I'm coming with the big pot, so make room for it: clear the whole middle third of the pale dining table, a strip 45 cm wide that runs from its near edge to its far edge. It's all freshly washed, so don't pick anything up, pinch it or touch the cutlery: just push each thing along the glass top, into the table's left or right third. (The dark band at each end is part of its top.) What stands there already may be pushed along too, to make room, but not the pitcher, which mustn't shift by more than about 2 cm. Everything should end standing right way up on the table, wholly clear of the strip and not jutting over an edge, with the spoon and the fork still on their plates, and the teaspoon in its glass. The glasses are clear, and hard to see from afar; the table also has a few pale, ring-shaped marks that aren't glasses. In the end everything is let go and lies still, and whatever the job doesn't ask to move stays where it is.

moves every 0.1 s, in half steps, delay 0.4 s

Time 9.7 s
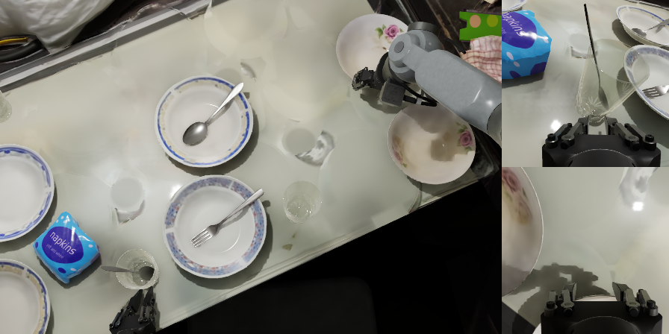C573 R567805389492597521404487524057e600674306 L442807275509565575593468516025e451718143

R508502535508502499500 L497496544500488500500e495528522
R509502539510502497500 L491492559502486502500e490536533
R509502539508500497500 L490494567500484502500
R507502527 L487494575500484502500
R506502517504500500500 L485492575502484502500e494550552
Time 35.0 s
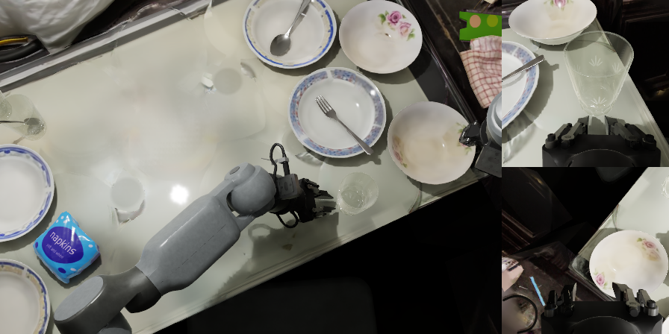C573 R611756336523596517411513544057e647638264 L545808321567573511516500401026e433738252

L420418464502500498522
L414410457502502498511
L411406453
L413406453502500498500
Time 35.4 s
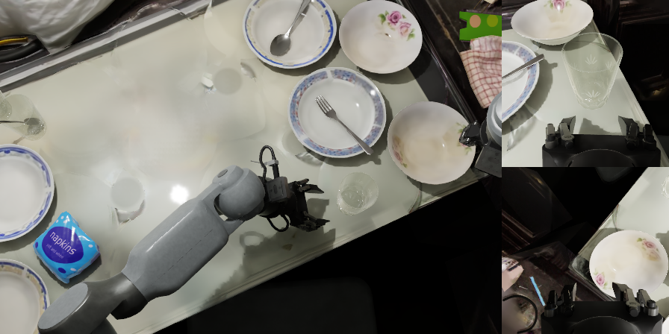C573 R611756336523596517411513544057e647638264 L538803318568573510516499401072e427735249

L415406453502498498500
L415406453500496498500
L423412456500492498500
L430420459502490498500
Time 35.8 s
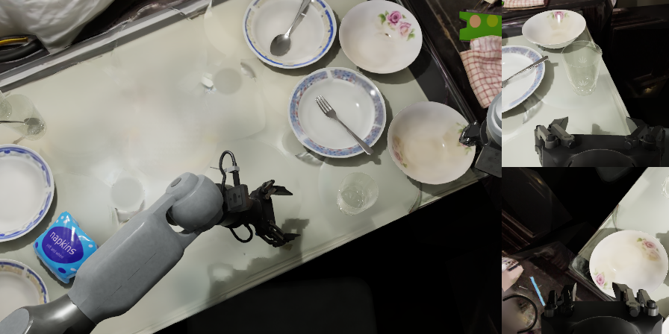C573 R611756336523596517411513544057e647638264 L518783308569572510516499401088e407723237

L453444470502490500500
L472464482500490502500
L489484491
L496496498
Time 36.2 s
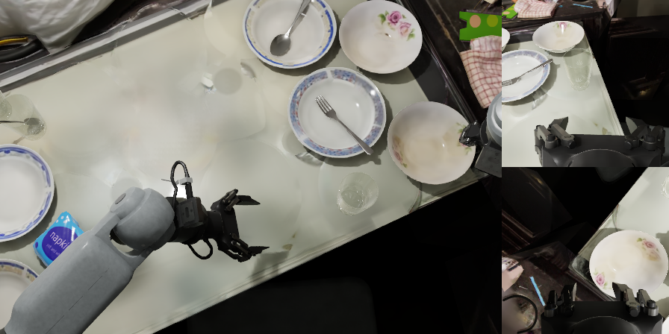C573 R611756336523596517411513544057e647638264 L502765299570570514521499402088e394710224

hold
hold
hold
hold
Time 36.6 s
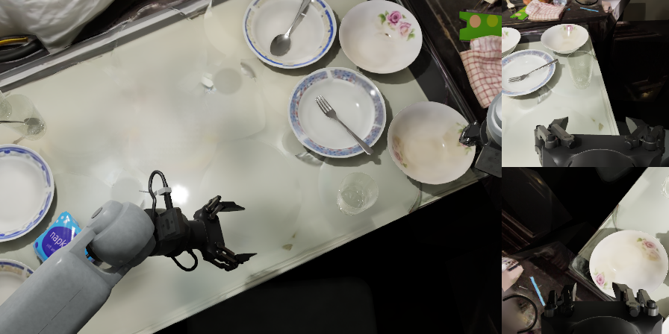C573 R611756336523596517411513544057e647638264 L499760297569571517525499403088e390702219

hold
hold
hold
hold
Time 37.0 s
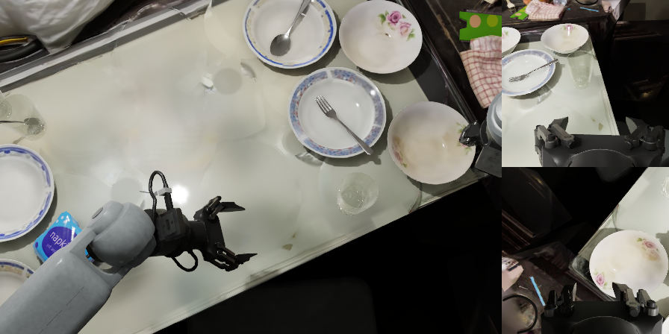C573 R611756336523596517411513544057e647638264 L499760297568571517525499403088e390702219

hold
hold
hold
hold
